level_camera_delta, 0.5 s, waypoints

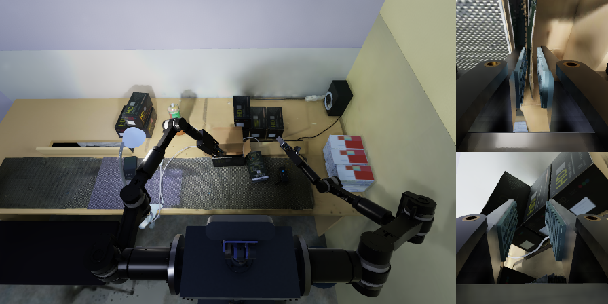R 274 1134 778, -42 18 89, 59 80 12, 27. L -58 1179 725, 49 87 8, -4 -6 100, 10. Camera 1300, -1 85 53, 100 2 0

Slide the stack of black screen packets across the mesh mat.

R499502502500500499501 L498454502500500500502
